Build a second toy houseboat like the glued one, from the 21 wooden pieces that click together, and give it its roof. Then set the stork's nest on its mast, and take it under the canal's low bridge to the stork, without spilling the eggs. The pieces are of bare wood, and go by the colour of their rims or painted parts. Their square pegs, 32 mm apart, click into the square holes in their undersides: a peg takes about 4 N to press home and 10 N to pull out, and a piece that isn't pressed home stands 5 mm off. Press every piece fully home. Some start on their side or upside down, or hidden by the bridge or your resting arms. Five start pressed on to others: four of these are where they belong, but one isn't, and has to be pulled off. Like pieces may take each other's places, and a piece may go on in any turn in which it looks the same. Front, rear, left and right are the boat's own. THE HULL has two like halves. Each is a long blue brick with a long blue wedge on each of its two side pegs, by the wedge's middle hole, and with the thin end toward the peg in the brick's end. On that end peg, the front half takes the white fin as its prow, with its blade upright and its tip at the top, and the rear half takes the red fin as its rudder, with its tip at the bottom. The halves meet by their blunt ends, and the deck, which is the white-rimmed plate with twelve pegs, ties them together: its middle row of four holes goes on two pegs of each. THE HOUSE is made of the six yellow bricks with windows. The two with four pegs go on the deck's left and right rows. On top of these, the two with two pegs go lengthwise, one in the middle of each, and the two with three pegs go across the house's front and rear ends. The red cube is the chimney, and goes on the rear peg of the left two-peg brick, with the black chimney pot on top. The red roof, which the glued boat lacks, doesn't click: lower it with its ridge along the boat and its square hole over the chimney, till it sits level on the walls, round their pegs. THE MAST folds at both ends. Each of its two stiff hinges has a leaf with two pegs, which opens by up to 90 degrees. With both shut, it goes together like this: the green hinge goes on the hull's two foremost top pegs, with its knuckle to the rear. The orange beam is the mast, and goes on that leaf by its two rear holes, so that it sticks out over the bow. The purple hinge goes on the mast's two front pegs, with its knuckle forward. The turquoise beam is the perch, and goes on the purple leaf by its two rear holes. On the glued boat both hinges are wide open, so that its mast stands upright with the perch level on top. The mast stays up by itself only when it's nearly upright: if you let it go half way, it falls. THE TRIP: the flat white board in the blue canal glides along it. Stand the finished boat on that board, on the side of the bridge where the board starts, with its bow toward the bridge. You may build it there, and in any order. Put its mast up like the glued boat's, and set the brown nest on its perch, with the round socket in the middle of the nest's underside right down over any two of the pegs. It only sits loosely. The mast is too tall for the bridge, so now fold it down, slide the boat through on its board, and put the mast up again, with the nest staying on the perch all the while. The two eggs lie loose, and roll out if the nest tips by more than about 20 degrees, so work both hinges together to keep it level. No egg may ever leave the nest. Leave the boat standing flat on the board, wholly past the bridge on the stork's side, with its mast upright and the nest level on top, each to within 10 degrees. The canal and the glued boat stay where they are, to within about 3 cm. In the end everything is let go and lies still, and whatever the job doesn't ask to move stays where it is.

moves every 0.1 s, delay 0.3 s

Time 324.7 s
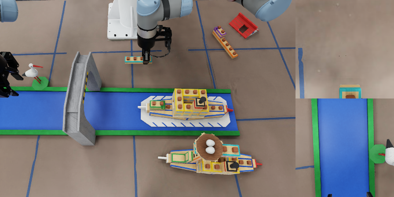C564 R400646325501600501499499600057 L511686388500600500501500400032

L614482560500538500490
L615482560500538500490
L615481560500538500490
L614481559500538500490
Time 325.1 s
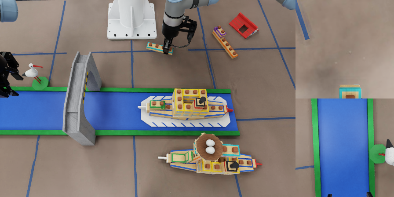C564 R400646325501600501499499600057 L537683402500600500471500404032

L613481558500538500490
L611481557500538499490
L609481556500537499490
L607482555500536499490
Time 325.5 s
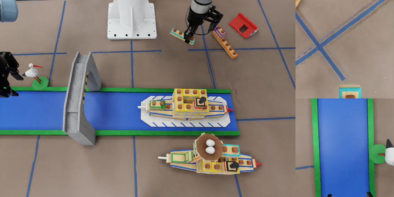C564 R400646325501600501499499600057 L568678419500600500440500420032

L594492548500532500490
L582502541500527500490
L558512528500519500490
L539519518500513500490
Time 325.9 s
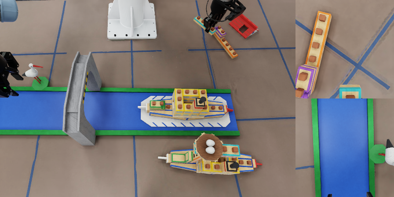C564 R400646325501600501499499600057 L593675433501600500419501442032

L523517510500507500490
L512512505500504500490
L507508503
L504504502
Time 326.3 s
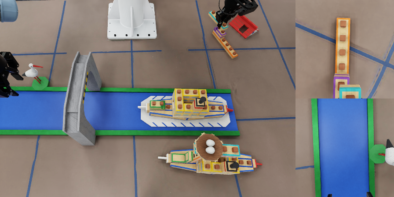C564 R400646325501600501499499600057 L605677439500600500411500454032

L503502501
L502502501
L502501501
L502501500
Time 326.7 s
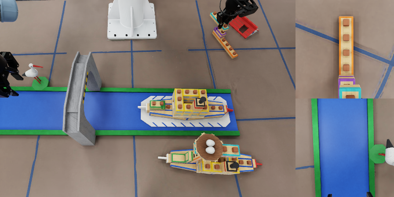C564 R400646325501600501499499600057 L607679440500600500410500457032

L502501500
L502501500
L502501500
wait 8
L500504501
L500508501501500500490
L500510501
L499511501
L499509500
L499507500
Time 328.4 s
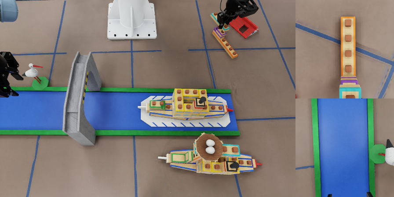C564 R400646325501600501499499600057 L608680440501600500410501457032

L498505500
L498503500
L499502500
hold
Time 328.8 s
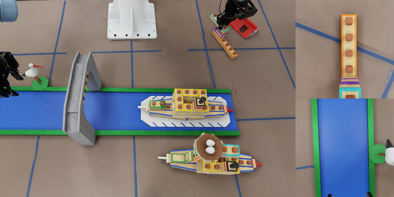C564 R400646325501600501499499600057 L608682441501600501410501457032

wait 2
L498501500
L497501500
L497501499
L497501499
L497500499
L497500499
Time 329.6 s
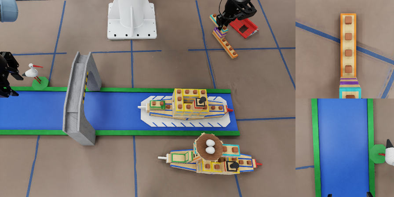C564 R400646325501600501499499600057 L608683441501600501410501457032

L498500499
L498500499
L500500500
L503500501
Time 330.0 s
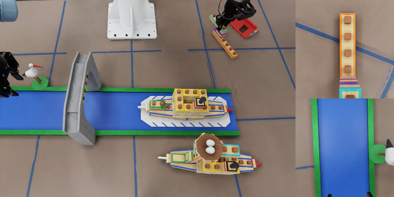C564 R400646325501600501499499600057 L608683440501600501410501457032

L503500501
L503500501
L503500501
hold
hold
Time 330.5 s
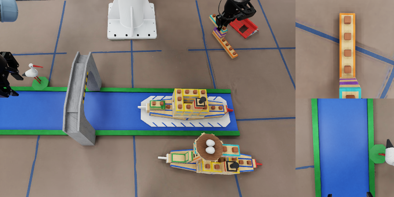C564 R400646325501600501499499600057 L608683440500600501410501457032

hold
hold
hold
hold
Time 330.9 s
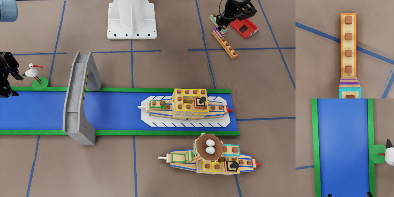C564 R400646325501600501499499600057 L608683441500600501410501457032

L499502500
L499504500
L500506500
L499507500
L499507500
L500506500
L500504500
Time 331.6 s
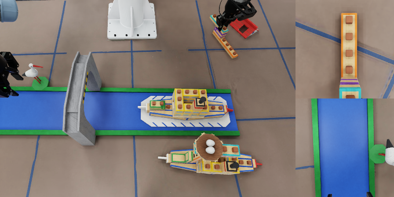C564 R400646325501600501499499600057 L608684441501600501410501457032

L500503500
hold
hold
hold
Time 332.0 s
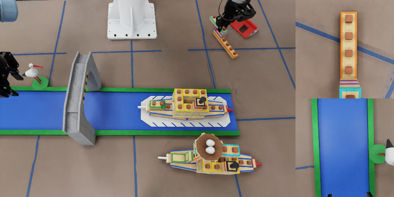C564 R400646325501600501499499600057 L609685441501600501410501457032

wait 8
L499501500500500500526
L499501500500500500526
L499501500500500500526
L499501500500500500526
L499501500500500500520
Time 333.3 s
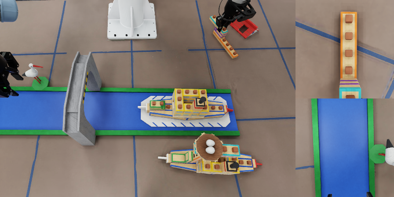C564 R400646325501600501499499600057 L609685441501600501410501457032

L499501500500500500506
L499494500
L499487500
L500470498500504500500
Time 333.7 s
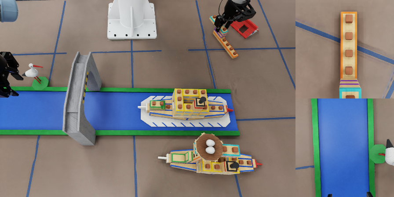C564 R400646325501600501499499600057 L609685441501600501410501457058

L502454495500508500500
L508453488500520500500
L513456481500531500500
L518465475500542500500
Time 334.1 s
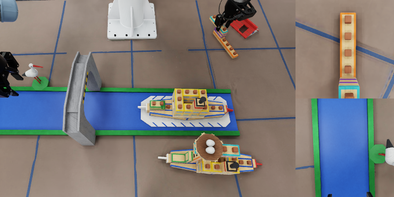C564 R400646325501600501499499600057 L608681441501600501409501458057

L521473471500550500500
L523481468500555500500
L524488466500558500500
L525495465500560500500
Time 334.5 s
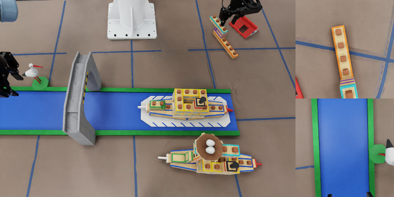C564 R400646325501600501499499600057 L611673437501600500402501479057

L525500464501562501500
L526509463501563501500
L527516462501564501500
L525522465500560500500
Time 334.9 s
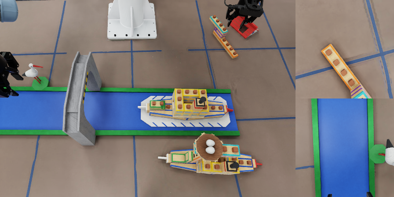C564 R400646325501600501499499600057 L617669429501600500403501526057

L523527468500555500500
L518525474500543500500
L514521480500533500500
L509514487500521501500
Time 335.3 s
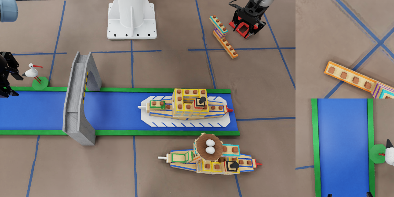C564 R400646325501600501499499600057 L623673420501600500429501570057

L505508492500513501500
L502504496500507501500
L501502498500503500500
hold
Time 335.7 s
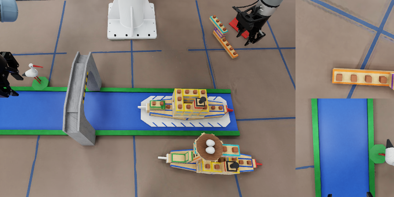C564 R400646325501600501499499600057 L627678415501600500453501588057

hold
hold
hold
L496504498500500500494
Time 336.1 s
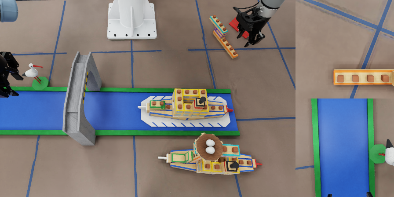C564 R400646325501600501499499600057 L628679415501600500457500590057

L493509497500501500494
L486520494500501501494
L481531492
L482537493
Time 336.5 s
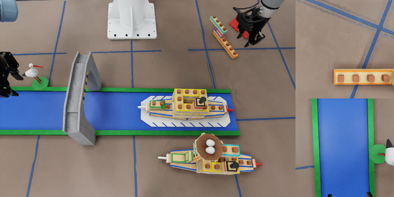C564 R400646325501600501499499600057 L628679414501600500457501590057

L486540494
L491535497
L494529498
L497519499
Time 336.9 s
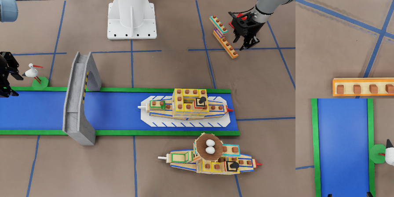C564 R400646325501600501499499600057 L624685413501600500458500591051

L498512500
L499506500
L499503500
hold
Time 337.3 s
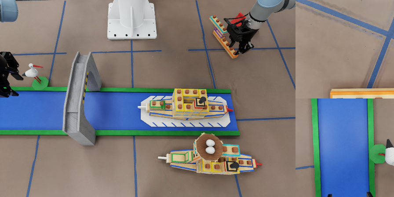C564 R400646325501600501499499600057 L622693412501600500458500591051

hold
hold
hold
L500500501500500500460
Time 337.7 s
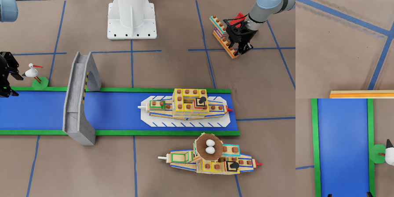C564 R400646325501600501499499600057 L622694412501600500458500591051

L500500501500500500460
L500500501500500500460
hold
L502497500500500500460
L502496501500500500460
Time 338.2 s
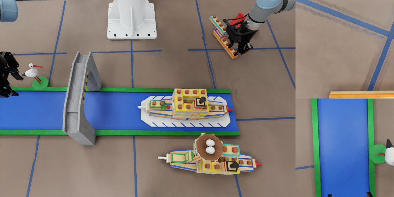C564 R400646325501600501499499600057 L622694412500600500458500591048

L503497500500499499460
L502497500
L502498500
L502498500
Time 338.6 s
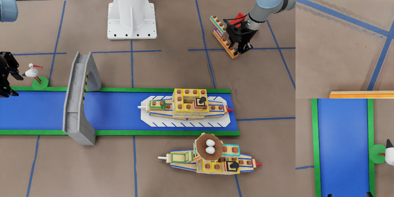C564 R400646325501600501499499600057 L622693412500600500458500591045

L502499500
hold
hold
hold
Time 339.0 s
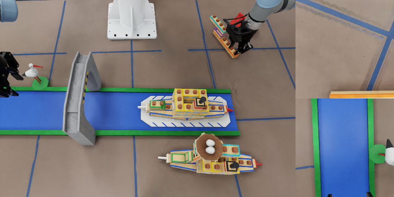C564 R400646325501600501499499600057 L622693412501600500457500590045

hold
L501495500
L501490500
L500479500
L500470500
L500469500
L500471500
L500480500
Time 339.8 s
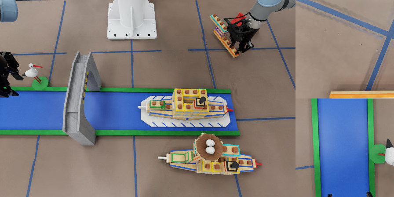C564 R400646325501600501499499600057 L623691412501600500457501590045

L500487500
L500493501
L500497501
L499498501
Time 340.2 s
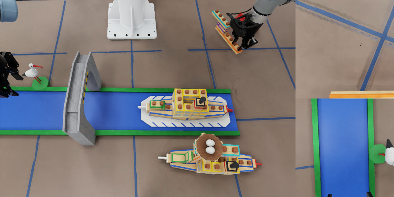C564 R400646325501600501499499600057 L623684412501600500457501590045

L499499500
hold
hold
hold
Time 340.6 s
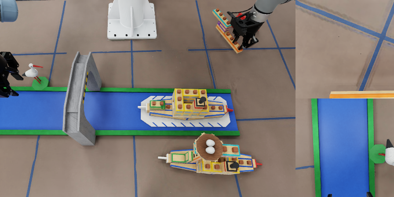C564 R400646325501600501499499600057 L623683412501600500457501590045

L499494500
L499487500
L497469499
L496452497
L483434487500495500490
L470421476500491500490
L449428459500484501490
L430440445500478501490
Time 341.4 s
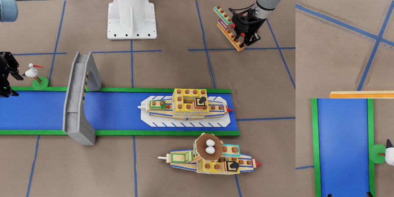C564 R400646325501600501499499600057 L622677412501600500457501590045

L416459434500474501490
L407474427500471501490
L402485423500470500490
L399492420500469500490
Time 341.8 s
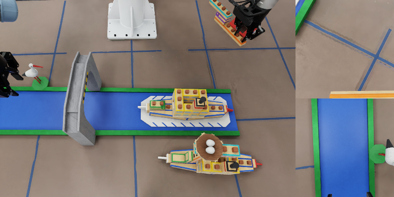C564 R400646325501600501499499600057 L612660403501600500447501585045

L398496419500468500490
L397497418500468500490
L397498418500468500490
L397498418500468500490
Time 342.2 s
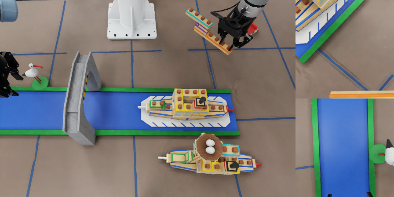C564 R400646325501600501499499600057 L589656384501600500428500569045

L397498418500468500490
L397498418499468500490
L397498419499468500490
L397498419499468500490
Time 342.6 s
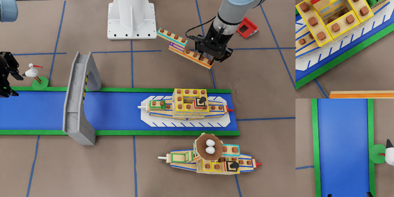C564 R400646325501600501499499600057 L565656364501600500412500548045

L406498426500471500490
L414498432500473500490
L434508448500480500490
L451519462500485500490
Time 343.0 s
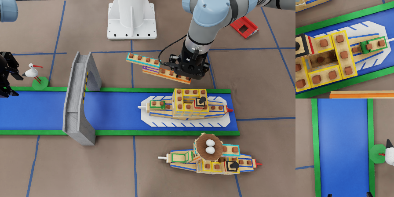C564 R400646325501600501499499600057 L541656345501600500403501523045

L469529476500491500490
L482536486500495500490
L490535494
L495531497
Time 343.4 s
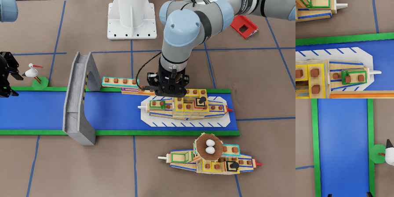C564 R400646325501600501499499600057 L525658331501600500400501505045

L497522499
L498514500
L499509501
L500505501
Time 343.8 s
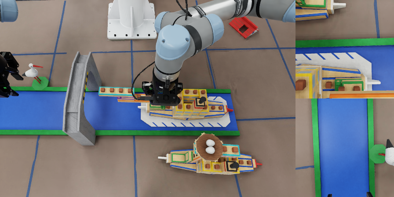C564 R400646325501600501499499600057 L522665328501600500400501501045

L500503501
L500503501
L500502501
hold
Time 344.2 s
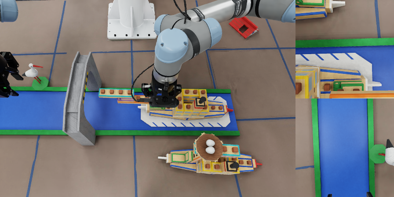C564 R400646325501600501499499600057 L521668328501600500400501501045

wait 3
L499504499
L499507499
L499510499
L499511499
L499511499
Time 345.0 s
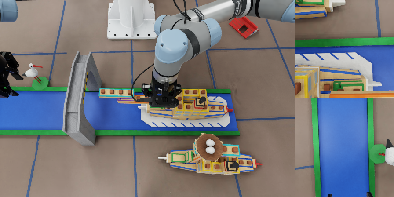C564 R400646325501600501499499600057 L521669328501600500400501501045

L499510499
L500508500
L500506500
L500503500
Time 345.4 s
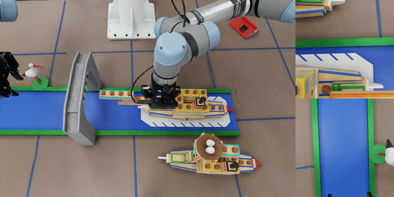C564 R400646325501600501499499600057 L521671328501600500400501501045

hold
hold
hold
hold
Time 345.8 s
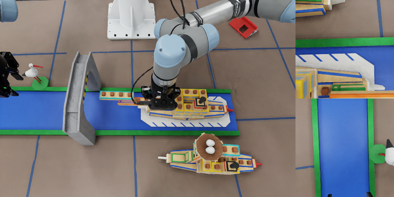C564 R400646325501600501499499600057 L521672328501600500400501501045

L500502500
L500504500499499500490
L500506500
L501508500
L501508501
L502508501
L502507501
L502505501
